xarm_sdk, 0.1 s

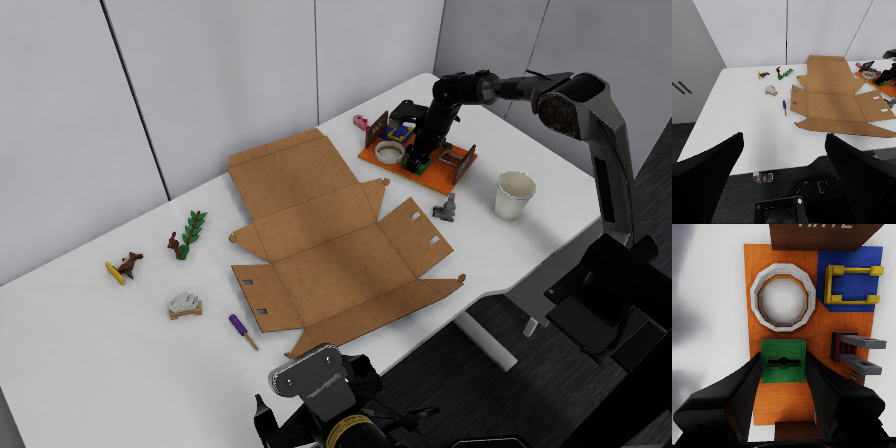R 472 -281 29, 23 9 -97, 31 -95 -2, 50. L 122 283 237, 83 -8 -55, -10 -99 -2, 100. Camera -128 424 879, 51 -40 -76, -62 -79 0
right.set_servo_cartesian([471.9, -280.8, 28.6, -179.0, -14.3, 18.0])
right.set_gripper_position(426)
left.set_servo_cartesian([122.4, 283.2, 237.1, -178.1, -56.3, -7.5])
left.set_gripper_position(850)

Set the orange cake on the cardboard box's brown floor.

right.set_servo_cartesian([459.7, -256.8, 79.5, -179.7, -15.0, 23.9])
right.set_gripper_position(66)
left.set_servo_cartesian([164.1, 271.2, 222.7, -175.2, -45.4, -18.7])
